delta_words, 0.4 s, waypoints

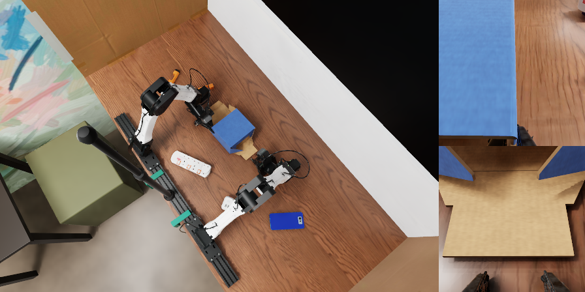R 200 1336 364, -56 51 65, 76 0 66, 30. L -15 1275 489, 61 31 -73, -77 1 -64, 2. Camera 1349, 1 95 31, 100 -1 0

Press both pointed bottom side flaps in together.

R right 0 open 1 L left 2 up 1 away 3 tipnear 4 ccw 1 tipright 3 close 2
